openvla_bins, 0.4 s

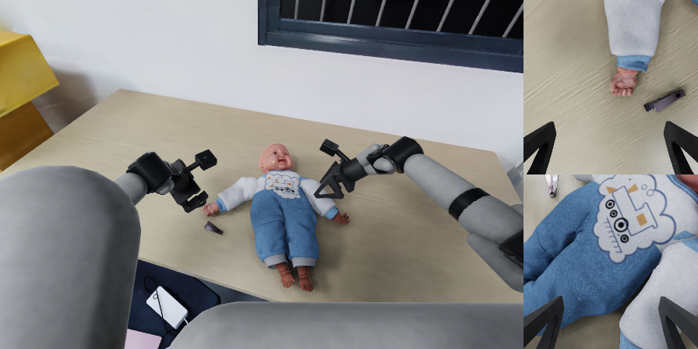R 172 39 746, -68 47 56, 39 -41 82, 78. L -191 48 727, 18 33 93, 62 70 -36, 89. Base. Camera 691, 0 -70 -71

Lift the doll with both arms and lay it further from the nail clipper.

154 140 145 119 151 154 223 165 120 154 124 123 143 253 128 128 128
